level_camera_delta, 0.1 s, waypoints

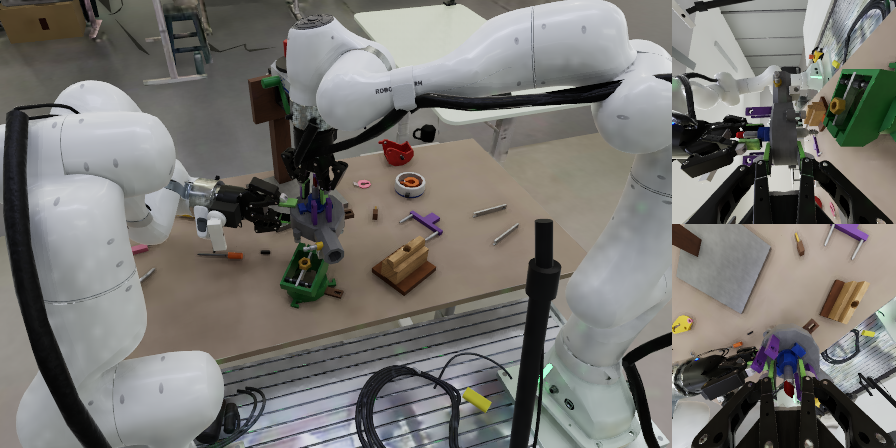R -44 612 782, -1 100 0, 89 1 -45, 37. L -91 664 791, 98 1 -21, -1 100 -1, 41. Camera 834, 0 66 75, 100 0 0

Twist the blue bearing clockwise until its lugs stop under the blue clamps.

R501466499500500500501 L500500500500500500460
